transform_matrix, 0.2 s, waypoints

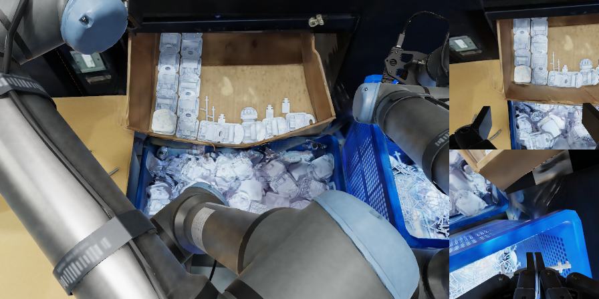R 459 -380 235, 49 0 -87, 84 -28 47, 3. L 374 281 485, 52 3 -86, 1 -100 -3, 88. Camera -146 22 856, 55 5 -83, 5 -100 -3
right matrix: 0.249 0.837 0.488 0.459 0.959 -0.284 -0.003 -0.380 0.136 0.469 -0.873 0.235; gripper: 0.003
left matrix: 0.856 0.008 0.516 0.374 -0.009 -0.999 0.031 0.281 0.516 -0.031 -0.856 0.485; gripper: 0.088

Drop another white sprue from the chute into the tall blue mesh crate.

right matrix: 0.238 0.840 0.488 0.453 0.963 -0.269 -0.006 -0.447 0.126 0.471 -0.873 0.202; gripper: 0.000
